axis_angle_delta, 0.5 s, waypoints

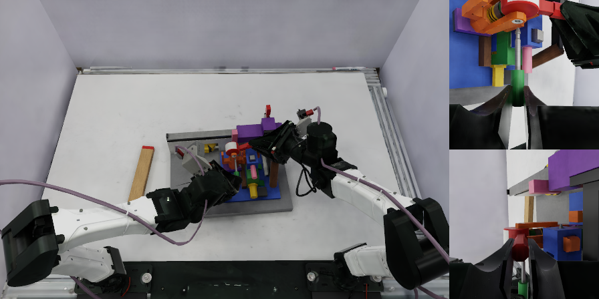R 319 -77 182, 64 71 -30, -1 -38 -92, 16. L 217 -17 164, 78 -41 -47, 7 -69 72, 14. Camera -168 9 954, 52 0 -86, -1 -100 0

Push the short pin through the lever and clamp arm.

right position: 0.0 0.0 0.0; gripper: 0.0
left position: 0.7 0.3 0.2; rotation: -0.31 -0.21 0.93 0.9; gripper: 0.0
